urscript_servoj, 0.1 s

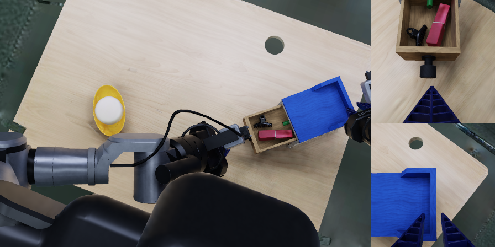R joints -23 -51 22 -93 -63 55 -112, 442 -246 165, 43 39 -81, 66 -75 0, 25. L joints -18 32 -62 -108 3 47 61, 278 -24 92, 44 -50 -74, -75 -66 0, 0. Camera 118 24 1226, 15 6 -99, 35 -94 0
servoj([-0.4034, -0.8907, 0.3842, -1.6267, -1.1062, 0.9670, -1.9594]) # right
rq_move(194) # right
servoj([-0.3197, 0.5666, -1.0842, -1.8907, 0.0464, 0.8150, 1.0675]) # left
rq_move(255) # left

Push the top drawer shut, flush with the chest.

servoj([-0.4202, -0.8712, 0.3947, -1.5938, -1.1018, 0.9580, -1.9722]) # right
rq_move(191) # right
servoj([-0.3302, 0.5635, -1.0829, -1.8768, 0.0548, 0.8095, 1.0689]) # left
